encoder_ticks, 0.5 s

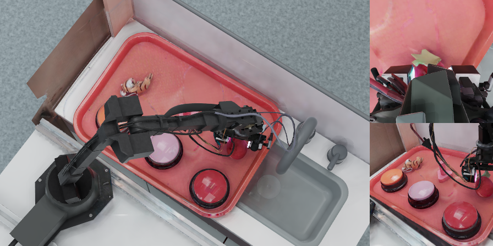R joints -34 27 8 0 55 -60, 301 -200 47, -1 1 -100, 45 -89 -1, 41. Camera -36 -329 1341, 22 18 -96, 64 -77 0
1666,2355,2138,2050,2678,1361,41

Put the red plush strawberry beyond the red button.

1666,2355,2134,2050,2678,1356,27
